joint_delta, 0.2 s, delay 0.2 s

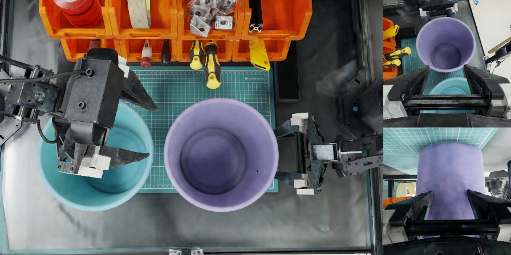R joints 42 -13 65 -107 39 -43, -118 -160 110, 1 86 -51, -100 0 -1, 61. L joints -16 -16 13 7 48 -10, -100 60 320, -13 -70 -70, -99 17 1, 60. Camera -181 4 782, 18 -3 -98, -1 -100 2

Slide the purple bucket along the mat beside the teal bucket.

R476509481473472507499 L495478496507507494501
